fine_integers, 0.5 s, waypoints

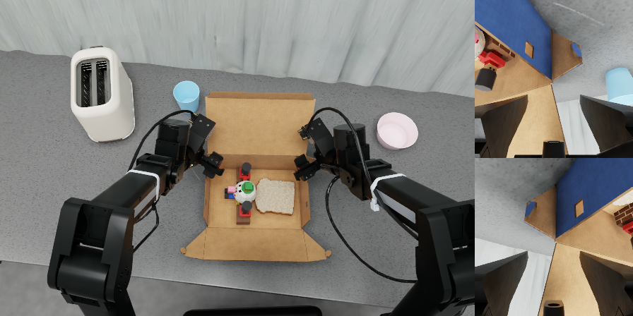R 429 -144 127, 55 31 -78, -50 87 -1, 63. L 438 120 131, 53 -35 -78, 56 83 0, 63. Camera 60 52 956, 40 -2 -92, -2 -100 1
42943,-14426,12731,-6430,23864,2140,6347,43847,12010,13104,7232,23684,-2514,6349

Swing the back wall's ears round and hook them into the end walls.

42850,-14253,12757,-6537,23821,2366,6400,43752,11818,12987,7298,23655,-2705,6440
